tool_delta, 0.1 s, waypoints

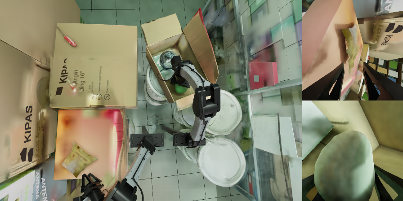R 289 875 219, 35 93 -14, 88 -38 -28, 82. L -277 796 -324, -59 44 68, -30 -90 32, 45. Camera 1840, 9 99 12, 100 -9 0

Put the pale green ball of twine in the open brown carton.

R501500499500500500493 L500500500500500500499
